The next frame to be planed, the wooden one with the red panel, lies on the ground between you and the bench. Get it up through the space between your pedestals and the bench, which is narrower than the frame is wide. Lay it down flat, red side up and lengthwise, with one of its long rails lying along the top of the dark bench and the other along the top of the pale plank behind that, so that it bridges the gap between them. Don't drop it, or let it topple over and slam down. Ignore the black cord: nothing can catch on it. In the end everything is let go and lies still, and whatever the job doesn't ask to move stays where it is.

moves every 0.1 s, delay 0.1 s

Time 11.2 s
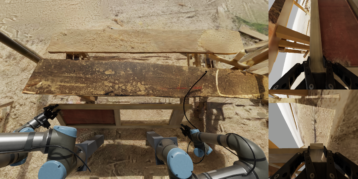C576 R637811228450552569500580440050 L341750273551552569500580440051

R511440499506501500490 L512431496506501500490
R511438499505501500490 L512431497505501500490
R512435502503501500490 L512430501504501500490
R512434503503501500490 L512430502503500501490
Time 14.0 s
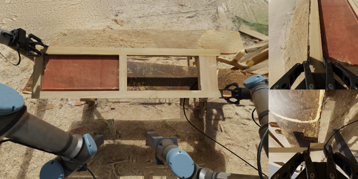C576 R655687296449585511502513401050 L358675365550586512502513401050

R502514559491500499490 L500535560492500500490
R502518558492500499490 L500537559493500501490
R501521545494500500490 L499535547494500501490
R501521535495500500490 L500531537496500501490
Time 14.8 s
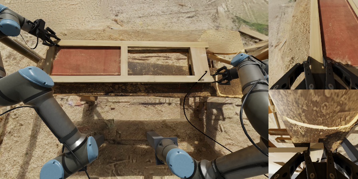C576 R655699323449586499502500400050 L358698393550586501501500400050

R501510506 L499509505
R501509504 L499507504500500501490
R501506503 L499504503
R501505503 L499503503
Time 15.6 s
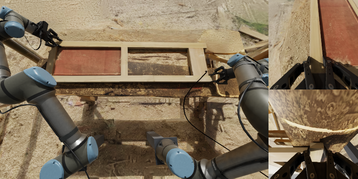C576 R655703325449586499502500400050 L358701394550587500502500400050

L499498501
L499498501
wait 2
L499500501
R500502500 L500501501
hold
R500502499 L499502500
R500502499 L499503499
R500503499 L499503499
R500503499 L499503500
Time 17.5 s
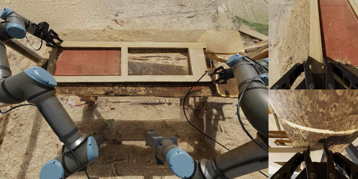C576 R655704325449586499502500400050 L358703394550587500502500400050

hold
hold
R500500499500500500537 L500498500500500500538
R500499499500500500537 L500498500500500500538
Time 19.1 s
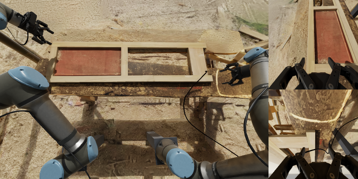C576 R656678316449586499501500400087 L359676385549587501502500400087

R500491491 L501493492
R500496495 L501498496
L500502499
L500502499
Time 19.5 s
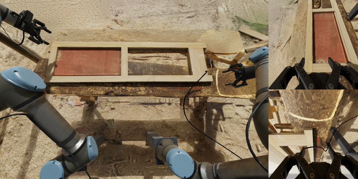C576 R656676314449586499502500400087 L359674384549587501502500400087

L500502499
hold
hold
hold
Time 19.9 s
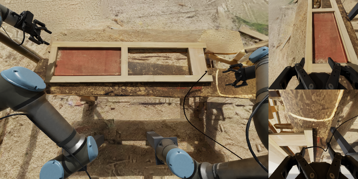C576 R656676314449586499502500400087 L359674383550587501502500400087

hold
hold
hold
hold
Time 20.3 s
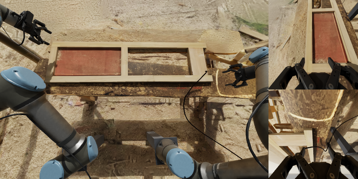C576 R656676314449586499502500400087 L359674383550587501502500400087

hold
hold
hold
hold
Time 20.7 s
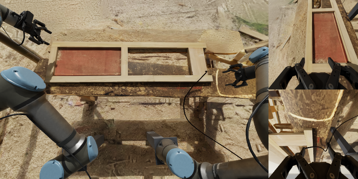C576 R656676314449586499502500400087 L359674383550587501502500400087

hold
hold
hold
hold
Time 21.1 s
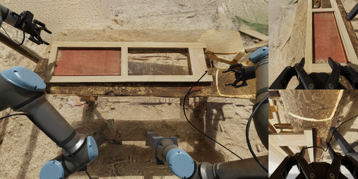C576 R656676314449586499502500400087 L359674383550587501502500400087

done
